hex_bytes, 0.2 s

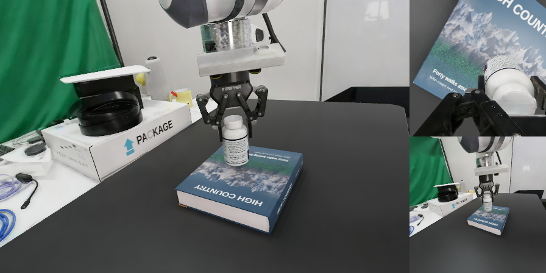R 36 218 487, 0 100 0, -100 0 -3, 56. Camera 354, -5 40 91, 99 13 0

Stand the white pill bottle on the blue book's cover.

7F6816892800800800D07
